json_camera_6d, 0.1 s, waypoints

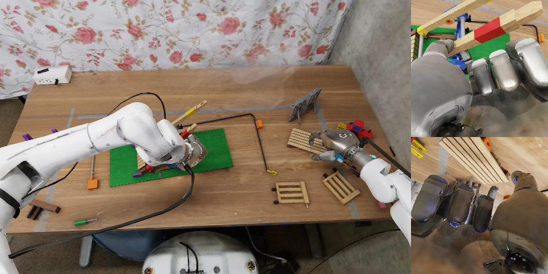R 373 43 960, -20 30 93, -9 94 -32, 32, tips -45 -144 240, -42 -183 240, -19 -147 138, 2 -149 134, 22 -157 126. L -100 26 878, -34 -51 79, 81 27 52, 13, tips -67 158 223, -68 180 224, -35 155 127, -17 158 124, 2 165 116. Camera 896, 0 -56 -83
{"right": {"position": [0.373, 0.043, 0.960], "rotation": [0.976, 0.148, 0.159, -0.091, 0.943, -0.321], "gripper": 0.032, "thumb": [-0.045, -0.144, 0.240], "index": [-0.042, -0.183, 0.240], "middle": [-0.019, -0.147, 0.138], "ring": [0.002, -0.149, 0.134], "little": [0.022, -0.157, 0.126]}, "left": {"position": [-0.100, 0.026, 0.878], "rotation": [0.481, -0.818, -0.315, 0.808, 0.275, 0.522], "gripper": 0.013, "thumb": [-0.067, 0.158, 0.223], "index": [-0.068, 0.180, 0.224], "middle": [-0.035, 0.155, 0.127], "ring": [-0.017, 0.158, 0.124], "little": [0.002, 0.165, 0.116]}}

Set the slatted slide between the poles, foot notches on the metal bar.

{"right": {"position": [0.479, 0.043, 0.994], "rotation": [0.847, 0.497, 0.189, -0.366, 0.803, -0.470], "gripper": 0.034, "thumb": [-0.045, -0.145, 0.240], "index": [-0.042, -0.183, 0.240], "middle": [-0.019, -0.147, 0.138], "ring": [0.002, -0.149, 0.134], "little": [0.022, -0.157, 0.126]}, "left": {"position": [-0.100, 0.026, 0.878], "rotation": [0.484, -0.816, -0.315, 0.806, 0.276, 0.524], "gripper": 0.000, "thumb": [-0.068, 0.158, 0.223], "index": [-0.068, 0.180, 0.224], "middle": [-0.035, 0.155, 0.127], "ring": [-0.017, 0.158, 0.124], "little": [0.002, 0.165, 0.116]}}
